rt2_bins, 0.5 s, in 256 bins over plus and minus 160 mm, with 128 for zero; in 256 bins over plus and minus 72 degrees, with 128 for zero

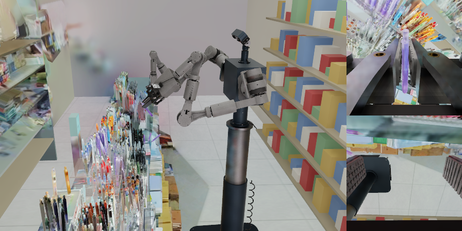R 458 -420 201, 1 -3 -100, 0 -100 3, 81. L 532 365 434, 69 -18 -70, 31 -80 52, 8. Camera 556 1836 912, -10 -93 -34, -99 10 0

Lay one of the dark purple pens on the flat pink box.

0 128 128 128 128 128 128 2 125 123 130 126 130 129 252
